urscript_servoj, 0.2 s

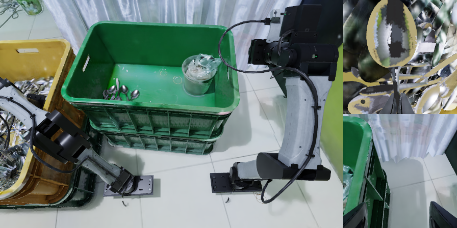R joints -4 81 117 -75 0 0, 330 -253 522, 78 -6 -62, -8 -100 0, 59. L joints 55 110 109 -76 16 -30, 270 539 292, 34 2 -94, 93 -12 33, 5. Camera -120 33 941, 48 0 -87, -3 -100 -2
servoj([-0.0688, 1.4135, 2.0502, -1.3052, 0.0046, 0.0032]) # right
rq_move(102) # right
servoj([0.9656, 1.9189, 1.9058, -1.3345, 0.2709, -0.5172]) # left
rq_move(242) # left

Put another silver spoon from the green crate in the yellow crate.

rq_move(99) # right
servoj([0.9693, 1.9230, 1.8869, -1.3210, 0.2632, -0.4976]) # left
rq_move(255) # left
